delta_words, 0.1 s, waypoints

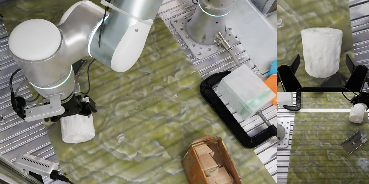R -181 880 335, 0 100 0, -98 0 -22, 93. Camera 990, 2 90 44, 100 -3 0

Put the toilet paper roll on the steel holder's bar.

R right 2 down 14 away 5 tipaway 0 close 1
